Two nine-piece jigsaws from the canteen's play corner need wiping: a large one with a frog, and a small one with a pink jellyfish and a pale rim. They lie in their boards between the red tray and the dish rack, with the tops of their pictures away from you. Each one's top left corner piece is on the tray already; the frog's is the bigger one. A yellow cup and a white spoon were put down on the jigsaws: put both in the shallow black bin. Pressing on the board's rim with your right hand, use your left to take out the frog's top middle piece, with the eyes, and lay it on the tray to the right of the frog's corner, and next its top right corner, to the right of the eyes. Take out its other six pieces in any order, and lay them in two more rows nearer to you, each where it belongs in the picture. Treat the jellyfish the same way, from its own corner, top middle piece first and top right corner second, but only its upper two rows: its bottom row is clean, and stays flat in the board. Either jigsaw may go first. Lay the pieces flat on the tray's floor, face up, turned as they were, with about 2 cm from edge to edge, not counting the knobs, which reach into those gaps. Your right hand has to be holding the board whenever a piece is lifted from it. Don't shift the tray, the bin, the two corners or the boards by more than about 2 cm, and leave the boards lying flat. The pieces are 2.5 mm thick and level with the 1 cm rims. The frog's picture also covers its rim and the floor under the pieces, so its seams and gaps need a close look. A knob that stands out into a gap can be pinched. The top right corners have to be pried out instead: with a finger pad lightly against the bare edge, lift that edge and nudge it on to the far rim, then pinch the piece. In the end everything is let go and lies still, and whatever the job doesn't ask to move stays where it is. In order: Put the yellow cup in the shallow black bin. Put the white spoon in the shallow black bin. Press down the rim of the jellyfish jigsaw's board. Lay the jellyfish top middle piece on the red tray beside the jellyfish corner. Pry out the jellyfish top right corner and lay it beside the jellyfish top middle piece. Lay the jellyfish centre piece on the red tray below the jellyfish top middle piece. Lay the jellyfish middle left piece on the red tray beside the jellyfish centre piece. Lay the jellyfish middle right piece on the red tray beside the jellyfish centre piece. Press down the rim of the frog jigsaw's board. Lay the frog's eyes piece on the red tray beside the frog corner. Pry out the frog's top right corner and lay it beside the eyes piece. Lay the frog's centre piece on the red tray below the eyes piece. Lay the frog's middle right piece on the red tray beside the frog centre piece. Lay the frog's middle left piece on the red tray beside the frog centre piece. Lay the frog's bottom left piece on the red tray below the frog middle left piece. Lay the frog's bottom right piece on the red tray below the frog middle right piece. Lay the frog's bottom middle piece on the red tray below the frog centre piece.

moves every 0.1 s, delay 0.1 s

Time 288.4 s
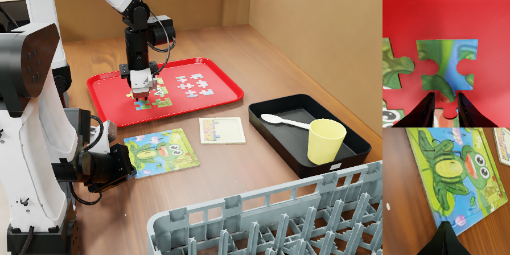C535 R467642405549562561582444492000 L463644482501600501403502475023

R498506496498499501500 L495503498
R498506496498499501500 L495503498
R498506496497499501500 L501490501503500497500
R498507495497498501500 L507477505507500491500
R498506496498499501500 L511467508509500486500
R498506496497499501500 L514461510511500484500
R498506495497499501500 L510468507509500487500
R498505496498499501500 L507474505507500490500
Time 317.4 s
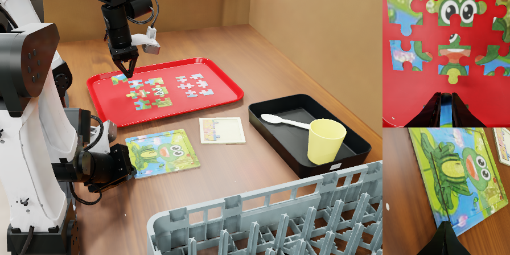C535 R468642405549562561582443491000 L455630492509599509531506405012

R497506496498498502500 L495503532502504501500
R497506496498498502500 L496506529503505502500
R497506496498498502500 L497508529504504501500
R497506496498498502500 L497507525503503502500
R497506496498498502500 L495510514499502504500
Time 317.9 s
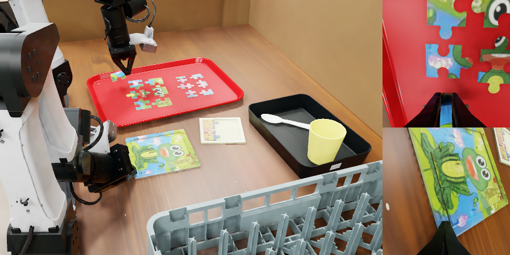C535 R468642405549562561582443491000 L453634502508599512529509405012

R497506496497498502500 L496513507497502505500
R497506496497498502500 L497514506496501505500
R497506496498498502500 L498512505496500505500
R497506496498498502500 L498510505497500504500
R497506496498498502500 L499507506498500503500
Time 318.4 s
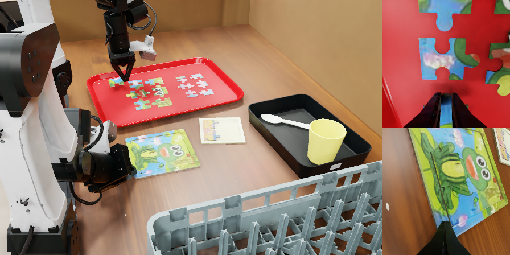C535 R468642405549562561582443491000 L451640501502600505527504404012

R497506496498498502500 L499507507498500503500
R497506496498498502500 L499507506498500503500
R497506496497498502500 L499505507
R497506496497498502500 L500503508
R497505496498498502500 L500503508500500502500
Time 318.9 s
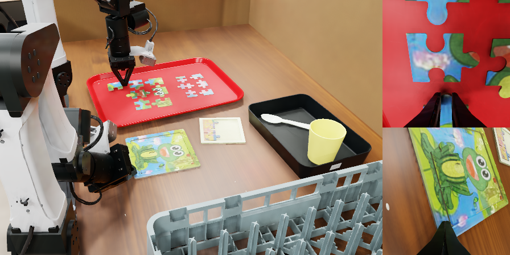C535 R468642405549562561582443491000 L450642500500600502527501404012

R497505496498498502500 L499503507
R497506496498498502500 L499503507
R497506496498498502500 L500501508
R497506496498498502500 L500501508
R497506496498498502500 L500501508
R497506496497498502500 L500501508
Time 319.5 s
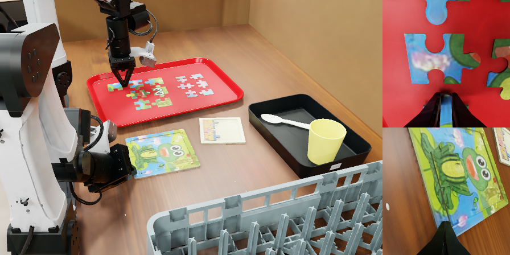C535 R468642405549562561582443491000 L450643500499600501527501404012

R497506496497498502500 L500500507
R497506496498498502500 L500499505
R497506496498498502500 L500499503
R497506496498498502500
R497506496498498502500
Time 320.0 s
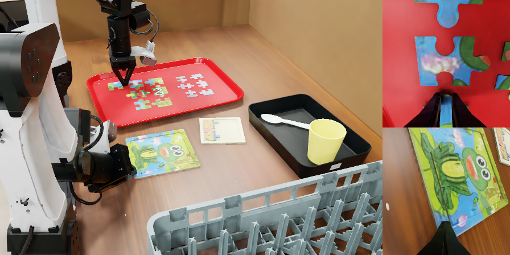C535 R468642405549562561582443491000 L450643502498600501527502404012

R497506496497498502500
R497506496497498502500
R497506496498498502500 L500502499499500500500
R497505497498498502500 L499504498498500501500
R497506496498498502500 L499505498
R497506496498498502500 L499504498498500501500
R497506496498498502500 L499503498498500501512
R497506496497498502500 L499503497498500501512
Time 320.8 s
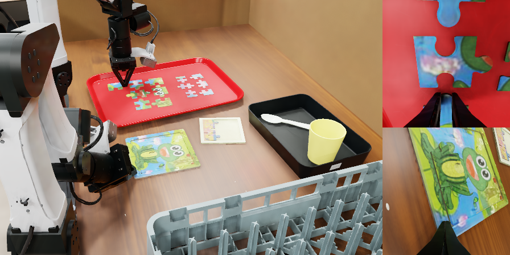C535 R468642405549562561582443491000 L450644502497600500527501404016

R497506496497498502500 L499503496498500500508
R497506496498498502500 L499503495
R497506496498498502500 L499503495
R497506496498498502500 L499503495
R497506496498498502500 L503490501503500496500
R497506496498498502500 L507477506508500493500
R497506496497498502500 L509467509512500490500
R497506496497498502500 L510462510514500489500
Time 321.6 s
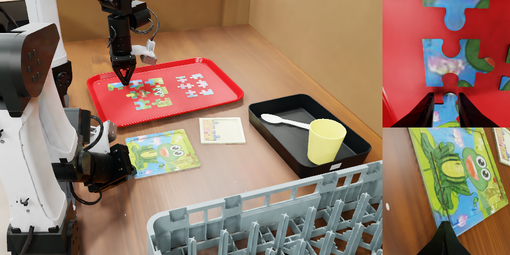C535 R468642405549562561582443491000 L451641504500600504527504404024

R497506496498498502500 L507468507512500491500
R497506496498498502500 L505474504509500493500
R497506496498498502500 L507484488504500495500
R497506496498498502500 L510492473501501498500
R497506496498498502500 L512497460498500499500
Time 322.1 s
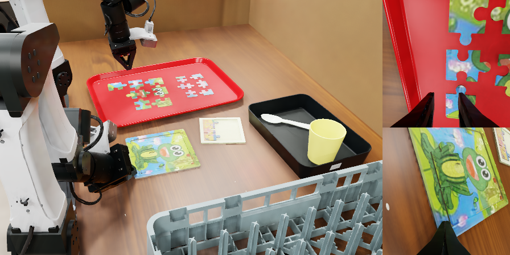C535 R468642405549562561582443491000 L455630504510598517526514404024

R497506496497498502500 L512499455497498500500
R497506496497498502500 L511499456498496500500
R497506496498498502500 L510499458499495500500
R497505497498498502500 L509499458498494500500
R497506496498498502500 L508499458498493500500
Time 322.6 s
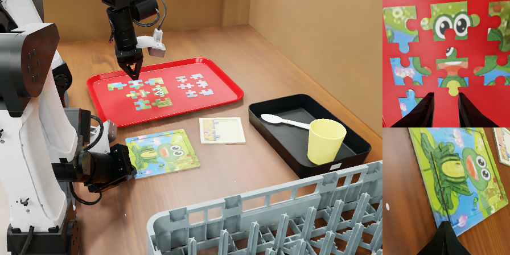C535 R468642405549562561582443491000 L461630486510599511521509403024

R497506496498498502500 L508499458499493500500
R497506496498498502500 L508500458499493500500
R497506496497498502500 L507500460499492500500
R497506496497498502500 L507500460498492501500
R497506496498498502500 L507499460498492501500
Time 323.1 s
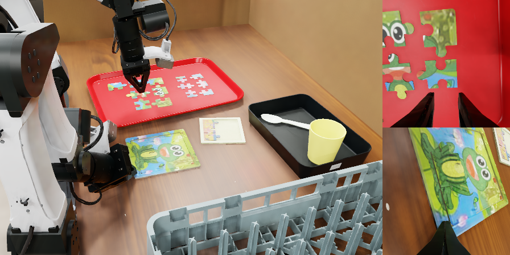C535 R468642405549562561582443491000 L467630468510599508520506402024

R497505496498498502500 L509499461499492501500
R497506496498498502500 L513498462499492500500
R497506496498498502500 L516496462499492499500
R497506496498498502500 L516495462499493498500
R497506496498498502500 L516495461499493498500
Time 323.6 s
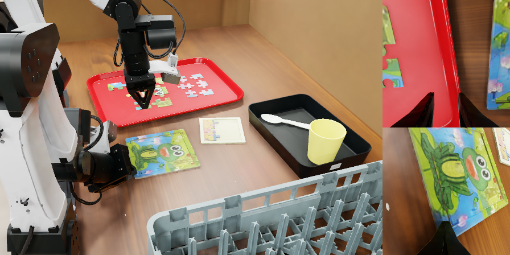C535 R468642405549562561582443491000 L471631450507600504521503402024

R497506496497498502500 L516495461498493499500
R497506496497498502500 L516495461498493499500
R497505496498498502500 L516495460498494499500
R497505496498498502500 L516495458497494499500
R497506496498498502500 L515496457497495499500
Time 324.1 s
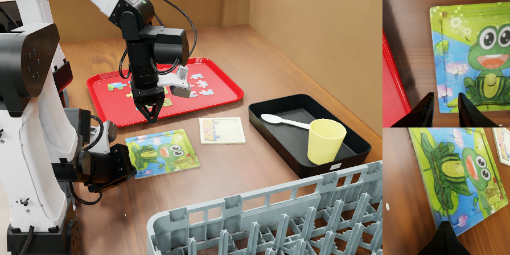C535 R468642405549562561582443491000 L477631435506600502522501402024

R497506496498498502500 L514500458497495499500
R497506496498498502500 L513505458497495499500
R497506496498498502500 L511507462497495500500
R497506496497498502500 L511505468496496499500
R497506496497498502500 L510504474496496499500
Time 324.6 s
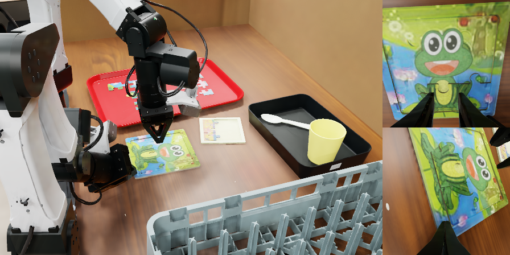C535 R468642405549562561582443491000 L482635419504600501523500403024

R497506496498498502500 L508505477496497499500
R497505497498498502500 L507505479496497499500
R497506496498498502500 L505504482497498499500
R497506496498498502500 L504501485497498499500
R497506496498498502500 L503502489
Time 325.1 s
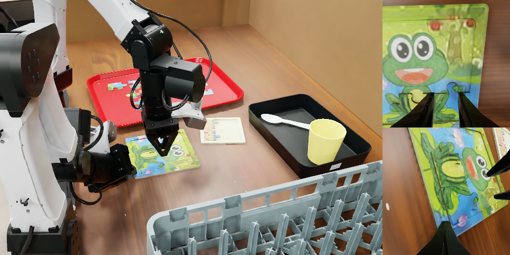C535 R468642405549562561582443491000 L484638414503600498525498403024

R497506496497498502500 L501503492499498500500
R497506496497498502500 L499505494500499501500
R497506496498498502500 L498506495501499502500
R497506496498498502500 L499504495
R497506496498498502500 L500501495
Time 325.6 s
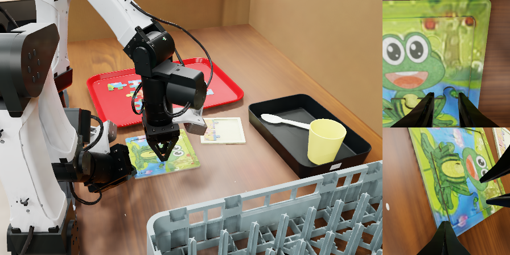C535 R468642405549562561582443491000 L484641413501600499525499403024

R497506496498498502500 L501498494
R497506496498498502500 L501498494
R497506496497498502500 L501498494
R497506496497498502500 L501498494
R497506496498498502500 L502498495
R497506496498498502500 L502498497
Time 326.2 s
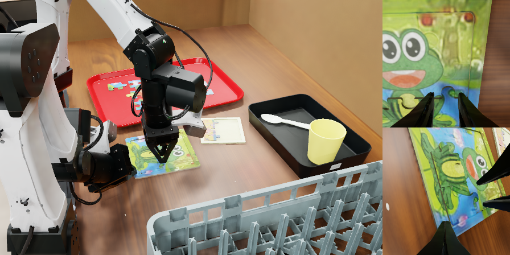C535 R468642405549562561582443491000 L483641412501600499525499403024

R497506496498498502500 L502498499
R497506496498498502500
R497506496498498502500
R497506496497498502500 L501500499500500501500
R497506496497498502500 L501500498
